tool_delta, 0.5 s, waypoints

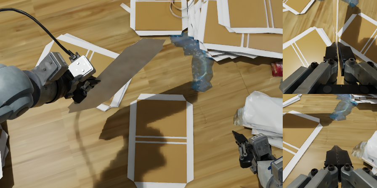R 258 1101 265, -35 59 73, 90 0 44, 0. L -108 933 356, 47 80 38, 58 4 -81, 4. Camera 1209, 0 95 33, 100 0 0

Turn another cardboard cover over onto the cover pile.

R500500500 L452428529531500563496
